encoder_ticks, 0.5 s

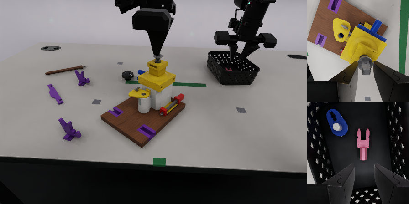R joints 3 137 107 -55 1 9, 480 -289 72, 13 0 -99, -8 -100 -1, 28. L joints -52 122 113 -78 -2 -132, 275 -1 171, 1 0 -100, 99 -14 1, 23. Camera -110 -2 301, 80 2 -60, 4 -100 2
2085,3605,3269,1425,2059,2152,28,1460,3432,3339,1162,2030,544,23

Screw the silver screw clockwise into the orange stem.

2085,3605,3269,1425,2059,2152,27,1460,3432,3338,1163,2030,544,0
